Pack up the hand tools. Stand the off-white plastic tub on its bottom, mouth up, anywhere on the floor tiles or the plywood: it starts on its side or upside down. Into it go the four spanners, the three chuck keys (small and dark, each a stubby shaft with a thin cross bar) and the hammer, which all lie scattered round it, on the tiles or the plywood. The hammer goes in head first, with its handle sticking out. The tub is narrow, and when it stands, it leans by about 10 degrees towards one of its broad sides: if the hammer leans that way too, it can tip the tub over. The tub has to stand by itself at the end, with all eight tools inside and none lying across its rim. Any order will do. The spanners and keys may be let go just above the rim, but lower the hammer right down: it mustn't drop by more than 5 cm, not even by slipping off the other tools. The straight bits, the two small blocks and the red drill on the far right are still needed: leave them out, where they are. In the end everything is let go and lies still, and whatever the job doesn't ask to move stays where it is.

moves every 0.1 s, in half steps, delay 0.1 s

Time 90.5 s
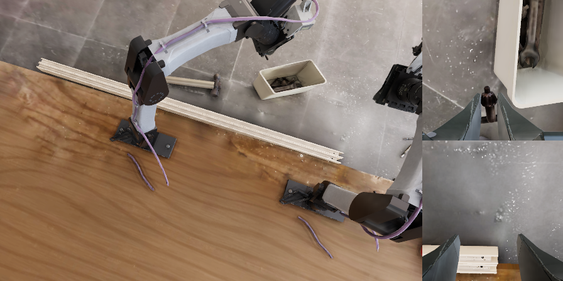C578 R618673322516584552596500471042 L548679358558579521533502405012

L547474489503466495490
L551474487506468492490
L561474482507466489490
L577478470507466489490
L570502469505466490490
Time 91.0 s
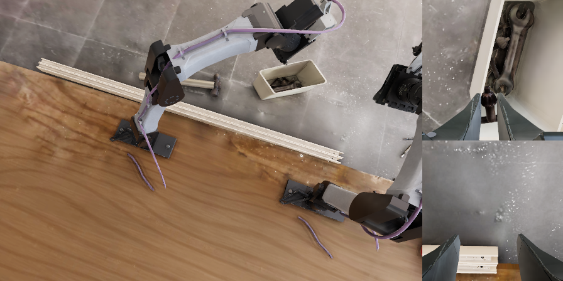C578 R618673322516584552596500471042 L561678352556577530546501411012

L554516480505466490490
L542518492505468490490
L532514496506472492490
L525514494504476494490
L517516494505480496490
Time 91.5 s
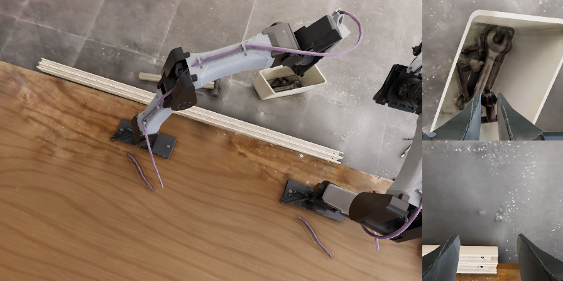C578 R618673322516584552596500471042 L568683349555575537556500417012

L512514498505482496490
L504514501505484496490
L500520500504486499490
L499518496504486499490
L501510496503488497490
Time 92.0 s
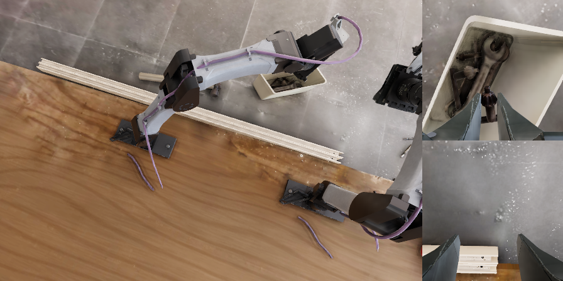C578 R618673322516584552596500471042 L570688349554574541561500420012

L500504494505488496490
L499496496505490496490
L499488496505490496490
L499482496505492496490
L501480496505492496490
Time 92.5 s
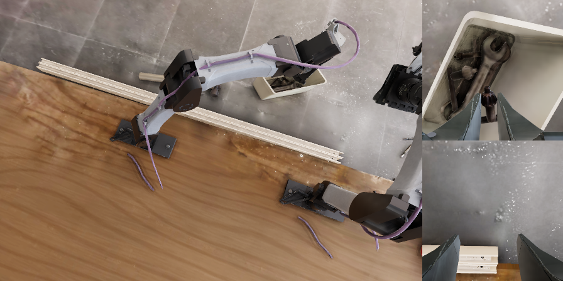C578 R618673322516584552596500471042 L570691349553574542562500422012

L501480496505494496490
L501480496505494496490
L501480496505494496490
L501480496505494496490
L501480496505494496490
L501482497503494497490
L500482500503496497490
